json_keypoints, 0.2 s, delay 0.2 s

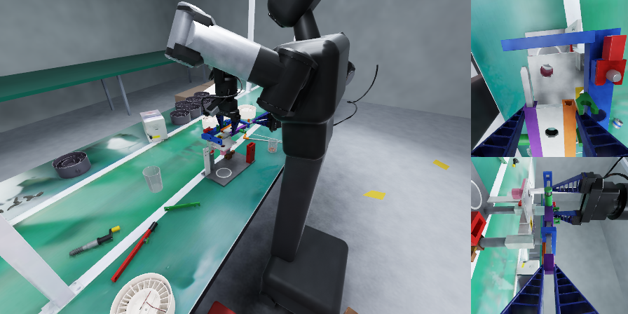R 222 -109 212, 63 78 1, -1 0 100, 14. L 280 67 220, 0 7 -100, 98 -20 -2, 64. Camera -163 769 644, 41 -72 -56, -87 -50 0
{"right": {"points": [147.1, -202.3, 211.3, 222.4, -108.8, 195.0, 222.2, -108.8, 228.9]}, "left": {"points": [280.6, 57.9, 340.0, 321.6, 58.0, 219.6, 238.9, 75.3, 221.1]}}

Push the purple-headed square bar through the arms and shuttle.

{"right": {"points": [146.3, -191.4, 212.5, 222.5, -98.6, 203.2, 222.4, -98.7, 223.2]}, "left": {"points": [280.2, 56.7, 340.1, 301.0, 61.9, 220.2, 259.4, 71.2, 220.9]}}
